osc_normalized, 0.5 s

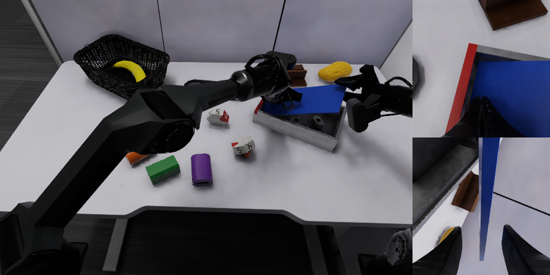R 423 -311 123, 79 46 -41, 21 42 88, 36. L 467 -151 51, 61 -18 -77, -29 -96 0, 0. Camera -93 16 536, 63 4 -77, 5 -100 -1

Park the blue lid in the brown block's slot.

[0.002, 0.000, 0.002, 0.000, 0.000, 0.000, 0.29, 0.000, 0.000, -0.001, 0.000, 0.000, 0.000, 1.00]
